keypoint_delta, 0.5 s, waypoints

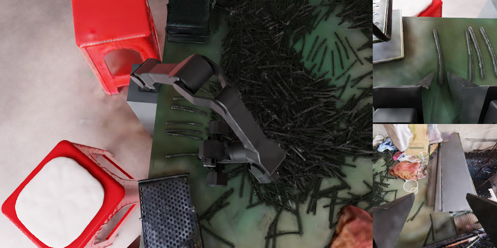R 169 480 -350, 75 66 -8, -10 -1 -99, 86. L 46 733 99, -64 77 5, 6 -2 100, 20. Camera 747, 0 97 26, 100 0 0

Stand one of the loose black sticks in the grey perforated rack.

L500498500501502480504501520
